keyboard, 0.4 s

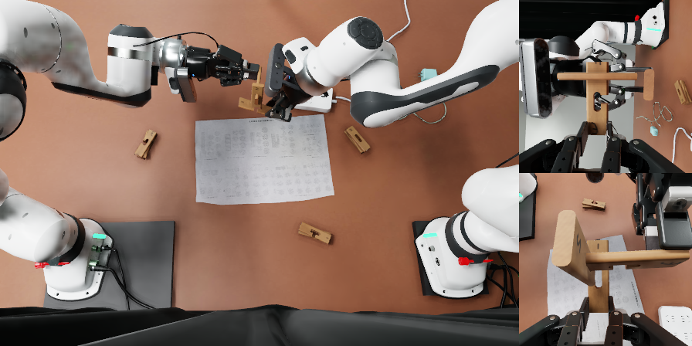R 39 855 472, -47 88 3, 12 3 99, 27. L -5 789 541, 99 0 -17, -1 100 -3, 27. Camera 1102, 1 94 33, 100 -1 0

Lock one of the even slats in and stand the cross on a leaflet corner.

R> a5 r5 x27 L> x26
